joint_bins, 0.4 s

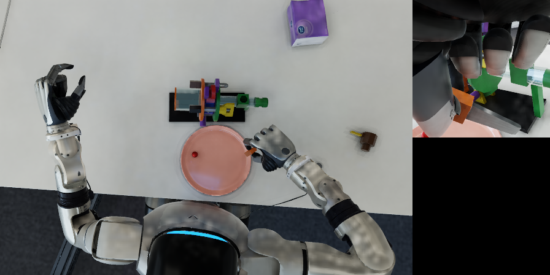R joints -28 -95 62 -28 -6 -12 -9, 206 -109 125, -16 37 -92, -75 -64 -13, 10, tips -9 -86 121, -11 -108 121, -1 -82 78, 13 -84 74, 29 -88 66. L joints 11 38 27 -25 -2 16 2, 305 279 265, 80 -60 3, 49 67 56, 23, tips 21 72 133, 19 108 131, 20 80 83, 32 82 74, 44 86 63. Camera 132 -11 899, 12 2 -99, 13 -99 0

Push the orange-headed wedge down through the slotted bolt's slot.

113 156 123 176 193 104 160 0 128 128 128 128 128 128 128 128 128 128 128 128 128 128 128 128 128 128 128 128 128 128 78 128 128 128 128 128 128 128 128 128 128 128 128 128 128 128
